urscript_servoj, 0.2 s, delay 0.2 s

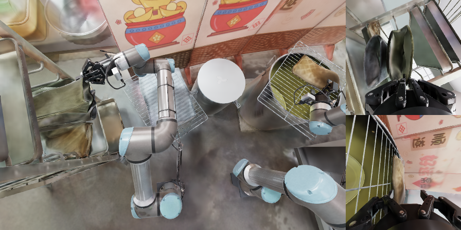R joints 41 -89 100 5 79 -93, 544 -613 549, 77 -58 -27, 21 -17 96, 85. L joints 87 -38 48 -190 25 114, 626 621 663, -37 93 0, 38 15 91, 10. Camera 293 288 1302, 21 -8 -97, -11 -99 6
servoj([0.7224, -1.5589, 1.7535, 0.0894, 1.3725, -1.6253]) # right
rq_move(9) # right
servoj([1.5183, -0.6712, 0.8459, -3.3195, 0.4319, 1.9921]) # left
rq_move(227) # left

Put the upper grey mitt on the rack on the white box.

rq_move(10) # right
servoj([1.3831, -0.7593, 0.9646, -3.3513, 0.4829, 1.9916]) # left
rq_move(255) # left
